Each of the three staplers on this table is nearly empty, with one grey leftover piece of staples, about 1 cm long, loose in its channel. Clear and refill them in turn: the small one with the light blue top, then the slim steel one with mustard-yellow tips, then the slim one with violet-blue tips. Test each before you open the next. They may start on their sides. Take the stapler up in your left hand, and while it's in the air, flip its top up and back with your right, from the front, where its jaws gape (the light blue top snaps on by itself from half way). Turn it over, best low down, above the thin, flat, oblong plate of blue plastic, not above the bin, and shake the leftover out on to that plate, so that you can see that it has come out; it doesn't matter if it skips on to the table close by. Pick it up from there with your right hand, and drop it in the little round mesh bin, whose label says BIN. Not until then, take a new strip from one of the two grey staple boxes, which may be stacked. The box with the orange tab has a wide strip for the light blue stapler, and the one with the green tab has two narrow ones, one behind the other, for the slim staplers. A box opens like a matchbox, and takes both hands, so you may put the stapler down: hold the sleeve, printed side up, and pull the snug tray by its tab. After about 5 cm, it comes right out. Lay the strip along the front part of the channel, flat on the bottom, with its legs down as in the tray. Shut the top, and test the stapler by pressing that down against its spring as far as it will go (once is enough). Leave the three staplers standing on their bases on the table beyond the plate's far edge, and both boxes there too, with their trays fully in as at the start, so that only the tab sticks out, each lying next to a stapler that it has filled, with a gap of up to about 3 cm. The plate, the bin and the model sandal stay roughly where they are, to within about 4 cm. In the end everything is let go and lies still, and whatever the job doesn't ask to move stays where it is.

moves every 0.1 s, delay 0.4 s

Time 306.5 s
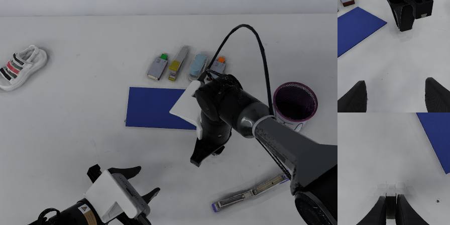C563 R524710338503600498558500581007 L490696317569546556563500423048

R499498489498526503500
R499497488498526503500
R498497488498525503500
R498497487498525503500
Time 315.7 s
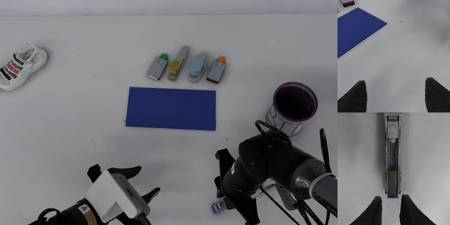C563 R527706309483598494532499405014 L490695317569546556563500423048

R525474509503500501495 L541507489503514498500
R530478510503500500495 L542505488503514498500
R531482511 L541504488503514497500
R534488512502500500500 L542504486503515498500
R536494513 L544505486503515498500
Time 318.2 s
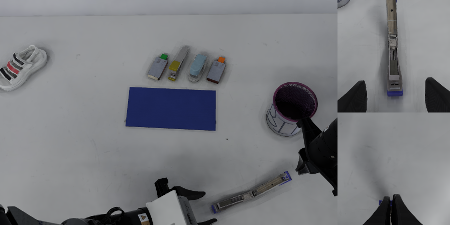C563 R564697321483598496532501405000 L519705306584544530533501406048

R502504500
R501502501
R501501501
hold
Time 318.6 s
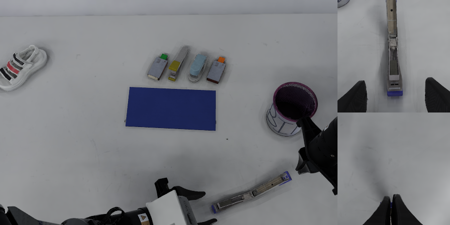C563 R564697321483598495532501405000 L519705306584545530533501406048

hold
hold
hold
R500509501 L504504502500500500488
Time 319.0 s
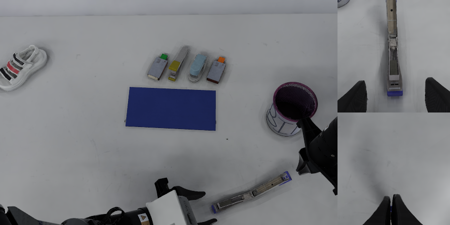C563 R565698322483598494532500405000 L519705306584545530533501406048

R500517501 L507508503500500500488
R500522501 L510512504500500500494
R499523498 L511515505
R498515498 L512514505
R498508497 L512513506
R498503496 L512512506500499499500
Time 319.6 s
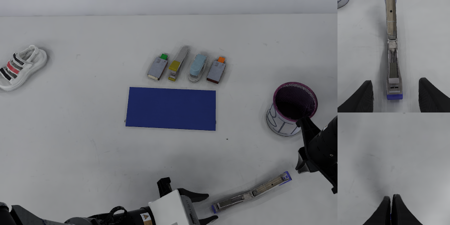C563 R565701323484599495533501405000 L520706307585545529532501405037

R498502496 L511511505
R498502496 L507507504
R498502496 L504503502
R498501496 L501500502
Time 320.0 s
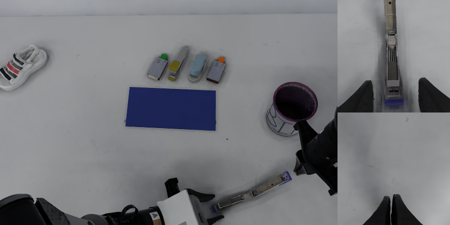C563 R566705323484599495533501406000 L524711308584545529532500405037

R498501498 L501498501
L501498501500499499471
L501499501500499499471
L500499501500499499484
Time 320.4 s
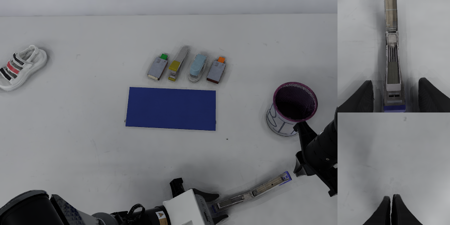C563 R566705323484599495533500406000 L526714309584546529533500406037

L500499501501500499491
L500499501501500500491
L500499500500500500491
R491496496500499501500
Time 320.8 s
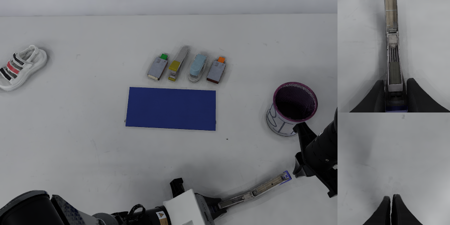C563 R565706322484598494533500405000 L526714309584546530533500406018

R482492493
R476485491
R474479489
R473478488
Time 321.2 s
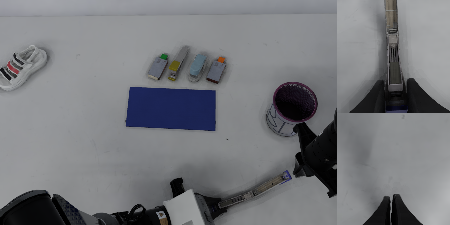C563 R565706322483598494533500405000 L526714309584545530533500406018

R472479488
R470483489
R469486490
R469491490
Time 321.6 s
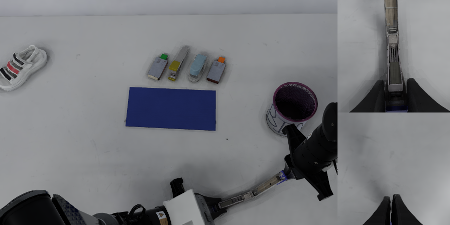C563 R558702320483598494534501406000 L526714309584545530533500406018

R469494490
R469500491
R469504492
R471510494
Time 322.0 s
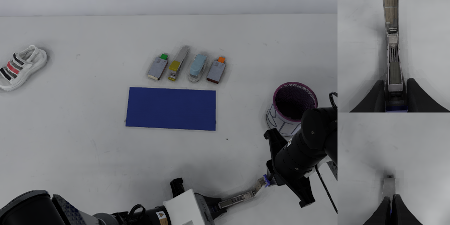C563 R548698316483598494534500406000 L526714309584545530534500406018

R475516494
R483515496
R487515497499502500500
R489514498
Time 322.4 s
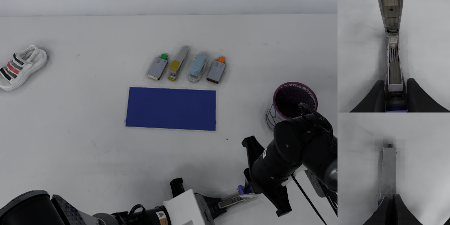C563 R538699312483598494534500406000 L526714309584545530534500406018

R490515498
R491513499
R493509499
R496504500 L500500500500500500514
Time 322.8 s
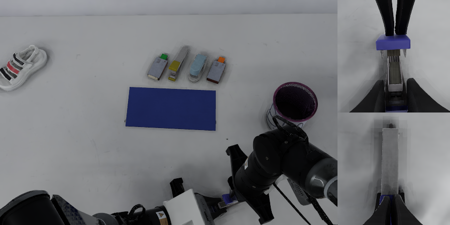C563 R532703310484598494534500406000 L526714309584545530534500406018

R498502501 L500499501500500500509
L500500500500500500505
hold
hold
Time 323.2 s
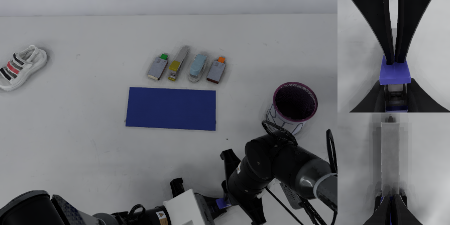C563 R530707310483598494534500406000 L526714309584545530534500406019

hold
hold
hold
R499502500
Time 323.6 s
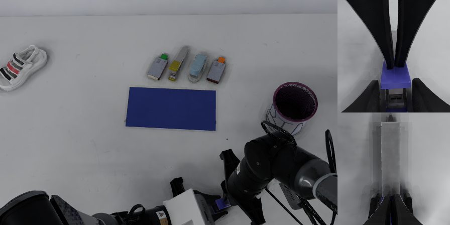C563 R530707310483598494533500406000 L526713309584545530534500406026

R499504500
R499506500
R499508499
R499508499
R499508498
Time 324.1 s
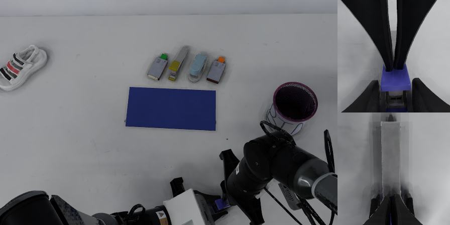C563 R529708310484598494533499405000 L526713309584545530534500406026

R500507498
R500506498
R501506498
R501506498
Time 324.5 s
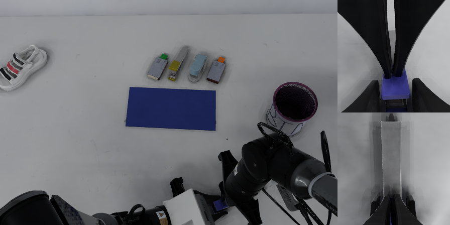C563 R529709310483598494532500405000 L526713309584545530534500406026

R501506498
R501506498
R501506498
R501506498
R501506498
R501506498
R501506498
R501506498
R501506498
R501506498
R501506498
R501506498
R501506498
R503499498
R505491499
R507485499
R507478500
R508473502 L500500500500500500482
R509472503 L500500500500500500482
R508479503 L500500500500500500491
R506487503 L500500500500500500491
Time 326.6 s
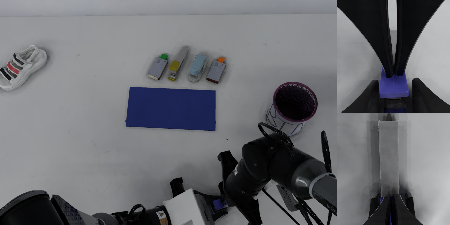C563 R529708309483598493532499405000 L526714309584545530534500406026

R505492503 L500500500500500500491
R504493503
R504478503502499500530 L498487505500499500490
R504463503502499500530 L495474510500497500490
